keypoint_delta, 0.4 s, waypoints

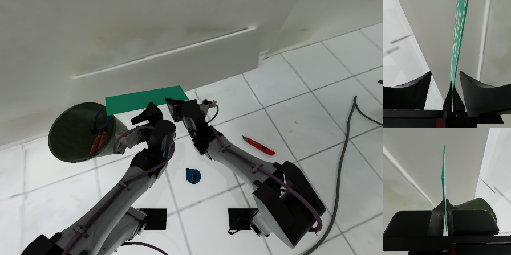R -94 504 308, -42 28 86, -10 93 -35, 2. L -158 500 255, -55 24 80, 7 -94 33, 64. Camera 696, -1 93 36, 100 1 0

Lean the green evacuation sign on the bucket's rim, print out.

R500500500500503499500495502 L497501510506499505502506499
